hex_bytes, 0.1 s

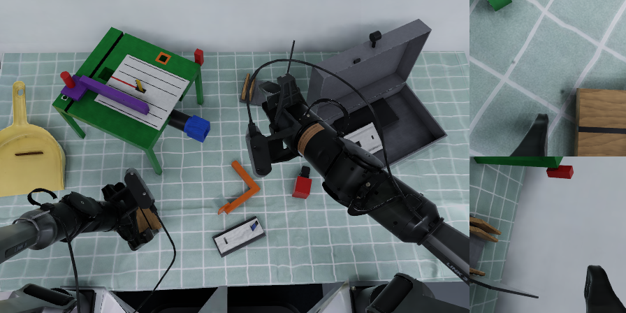R 73 551 329, -40 47 79, -23 -88 41, 31. L -180 826 189, 33 92 23, 55 1 -84, 89. Camera 847, 3 93 37, 100 -3 0

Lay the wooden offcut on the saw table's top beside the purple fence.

800800800800800800AF67F78078047FB7F77FF815
